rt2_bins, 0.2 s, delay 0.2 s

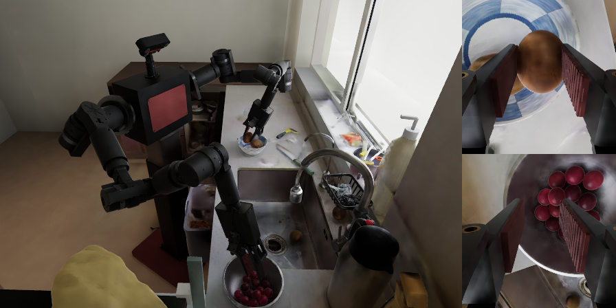R 732 -422 129, 34 -2 -94, -94 0 -34, 31. L 315 237 94, -39 11 -91, -92 1 39, 36. Camera 929 -826 824, -46 68 -57, 83 56 0

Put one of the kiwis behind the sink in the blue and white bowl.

0 128 128 128 128 128 128 155 127 129 122 128 128 128 157
